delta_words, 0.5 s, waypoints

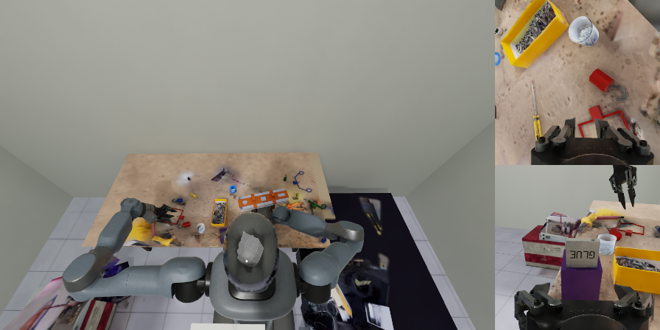R -102 1189 438, -89 43 -16, -18 0 98, 93. L -482 1150 540, 37 87 32, -53 48 -70, 30. Camera 1254, -2 78 62, 100 3 0

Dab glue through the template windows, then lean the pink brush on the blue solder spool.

R tipaway 0 open 1 L left 90 down 36 near 63 tipaway 7 cw 14 tipleft 30 open 1
